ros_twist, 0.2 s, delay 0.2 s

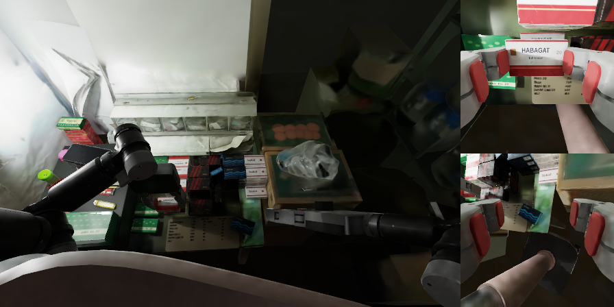R 351 -102 209, 28 51 -82, 32 -85 -42, 106. L 347 314 78, 0 0 -100, 22 -97 0, 75. Base. Head 12 54. Camera 79 17 878, 56 12 -82, 21 -98 0

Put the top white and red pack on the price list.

right_twist: {linear: {x: 0.000, y: 0.000, z: 0.000}, angular: {x: 0.00, y: 0.00, z: 0.00}}
right_gripper: {position: 0.106}
left_twist: {linear: {x: -0.093, y: -0.159, z: -0.011}, angular: {x: 0.02, y: -0.01, z: 0.02}}
left_gripper: {position: 0.074}
cmd_vel: {linear: {x: 0.000, y: 0.000}, angular: {z: 0.00}}
head: {pan: 0.00, tilt: 0.00}
